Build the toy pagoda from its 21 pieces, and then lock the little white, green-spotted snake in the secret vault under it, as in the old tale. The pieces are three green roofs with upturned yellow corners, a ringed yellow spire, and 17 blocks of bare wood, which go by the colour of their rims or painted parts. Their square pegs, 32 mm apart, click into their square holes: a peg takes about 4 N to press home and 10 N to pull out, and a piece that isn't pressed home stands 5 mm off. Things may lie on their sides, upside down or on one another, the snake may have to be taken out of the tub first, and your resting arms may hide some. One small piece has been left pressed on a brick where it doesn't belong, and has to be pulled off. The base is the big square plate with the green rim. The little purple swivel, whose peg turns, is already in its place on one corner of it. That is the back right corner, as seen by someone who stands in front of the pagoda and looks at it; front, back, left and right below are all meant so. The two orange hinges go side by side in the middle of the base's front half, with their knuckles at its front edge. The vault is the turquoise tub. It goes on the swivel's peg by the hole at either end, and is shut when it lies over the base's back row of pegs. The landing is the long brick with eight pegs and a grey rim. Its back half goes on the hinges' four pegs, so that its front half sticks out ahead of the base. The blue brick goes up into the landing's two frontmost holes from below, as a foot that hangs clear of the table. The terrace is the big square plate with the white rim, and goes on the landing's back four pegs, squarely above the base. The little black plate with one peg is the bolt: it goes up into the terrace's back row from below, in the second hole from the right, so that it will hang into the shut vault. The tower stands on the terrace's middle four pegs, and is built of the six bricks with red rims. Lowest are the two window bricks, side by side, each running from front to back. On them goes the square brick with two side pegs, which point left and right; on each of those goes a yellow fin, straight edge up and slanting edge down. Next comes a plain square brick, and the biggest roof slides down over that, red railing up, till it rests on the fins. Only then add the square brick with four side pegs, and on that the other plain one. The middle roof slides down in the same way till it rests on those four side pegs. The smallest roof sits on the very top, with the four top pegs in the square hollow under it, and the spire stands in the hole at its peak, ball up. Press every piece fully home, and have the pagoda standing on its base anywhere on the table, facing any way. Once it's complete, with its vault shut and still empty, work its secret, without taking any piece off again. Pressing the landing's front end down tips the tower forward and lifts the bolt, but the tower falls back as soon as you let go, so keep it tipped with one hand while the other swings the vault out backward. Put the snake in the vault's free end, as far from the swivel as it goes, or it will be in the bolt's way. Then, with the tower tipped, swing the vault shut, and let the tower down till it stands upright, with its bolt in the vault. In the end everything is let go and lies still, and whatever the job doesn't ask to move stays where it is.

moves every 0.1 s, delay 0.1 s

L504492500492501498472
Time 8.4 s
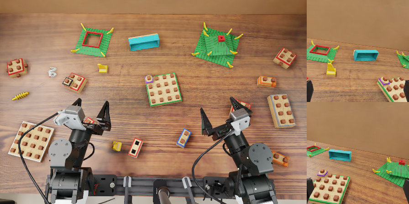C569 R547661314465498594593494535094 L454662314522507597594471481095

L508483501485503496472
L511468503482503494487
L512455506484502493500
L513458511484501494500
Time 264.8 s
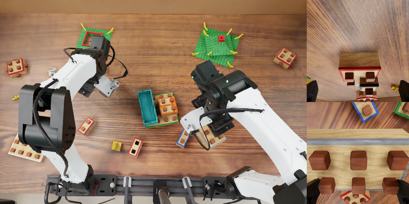C569 R543679302506600500447503585077 L433694343452586519466501406085

R494495490504471498490
R494495490504471498490
R494499491504471498490
R494504493504472499490
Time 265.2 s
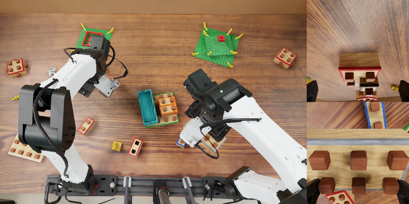C569 R539680298507600503425503566077 L433694343452586519466501406085

R497507497504480499490
R499506500503487499490
R501504502503493500490
R501503503503496500490
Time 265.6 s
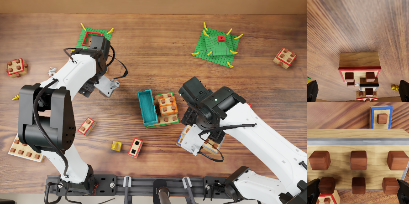C569 R537684297507600505414503552077 L433694343452586519466501406085

R501503503503497500490
R501503503503498500490
R501504503502498499490
R501503502
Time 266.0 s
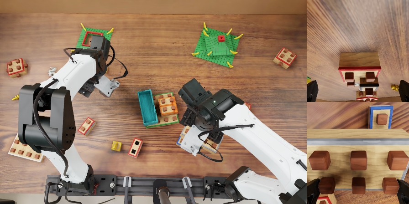C569 R537686298506600506414502550077 L433694343452586519466501406085

R501501502
R502499502
R501497502
R501497502
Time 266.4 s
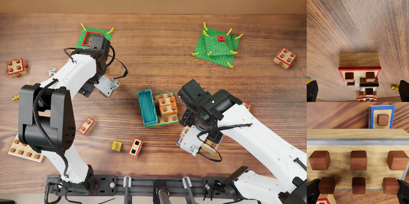C569 R537688298507600506414503550077 L433694343452586519466501406085

R502497502
R502497502
R501497502
R501497502
R502497502
R502497502
R501497502
R502497502
R501497502
R501497502
R501497502
R502497502
R501497502
R501497502
R501497501
R501497501
R501497501
R501497501
R501497501
R501497501
R500497501
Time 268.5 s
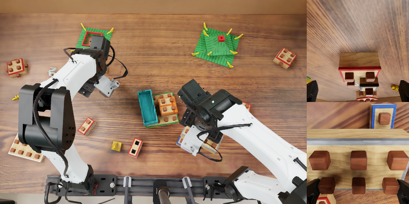C569 R537688298507600506413503549077 L433694343452586519466501406085

R500497501
R500497501
R499497500
R496499495502499502490
R493501490503499502490
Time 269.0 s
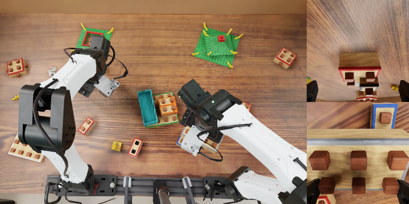C569 R537688298508599507413503548077 L433694343452586519466501406085

R493501490502500502490
R495504493502502502490
R497506496502503501490
R498506495501503501490
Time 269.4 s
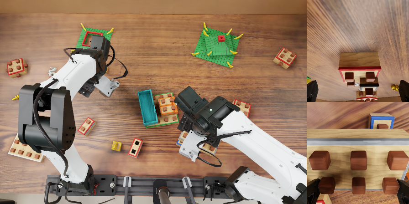C569 R535689295506599509411501545077 L433694343452586519466501406085

R498505496501503501490
R498505498501503501490
R499506499501503501490
R500506500501503501490
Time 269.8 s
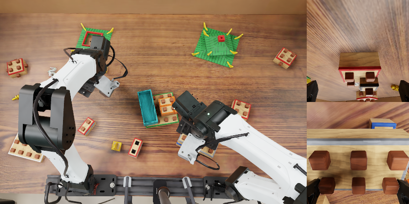C569 R534691294506599510411501546077 L433694343452586519466501406085

R500503500
hold
hold
hold
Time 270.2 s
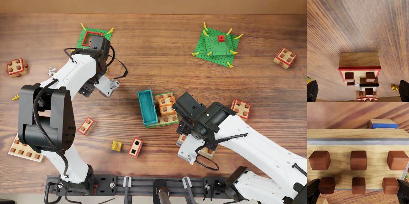C569 R534692294506599510411501546077 L433694343452586519466501406085

R499500500
R499500501
R499501501
hold
